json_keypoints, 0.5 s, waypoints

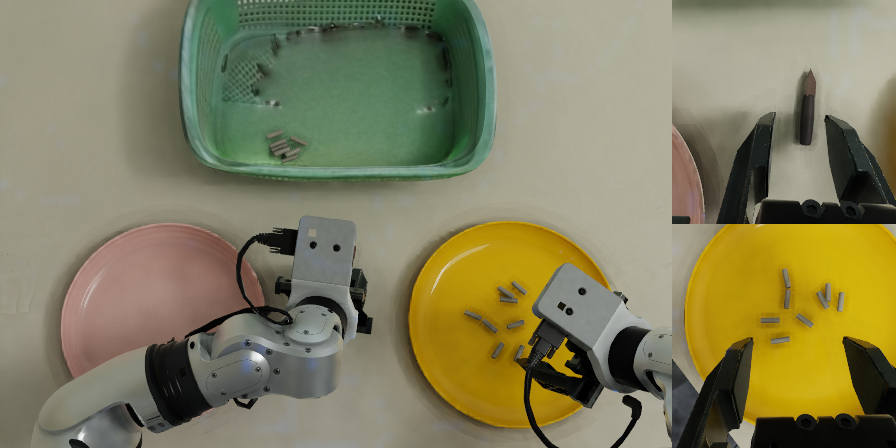R 265 -188 65, 26 52 -81, 88 -48 -2, 59. L 310 8 36, 63 -7 -77, -4 -100 5, 33. Camera 81 -18 927, 30 3 -95, 11 -99 0
{"right": {"points": [233.3, -250.8, 162.8, 230.2, -169.4, 66.3, 299.9, -207.5, 64.5]}, "left": {"points": [234.0, 15.8, 128.6, 308.6, -18.7, 37.1, 310.6, 34.6, 34.3]}}

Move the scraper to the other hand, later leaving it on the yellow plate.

{"right": {"points": [234.9, -252.5, 165.0, 233.0, -171.4, 67.9, 303.3, -210.3, 67.2]}, "left": {"points": [232.3, 14.0, 129.0, 306.7, -22.1, 37.8, 309.6, 32.1, 34.9]}}
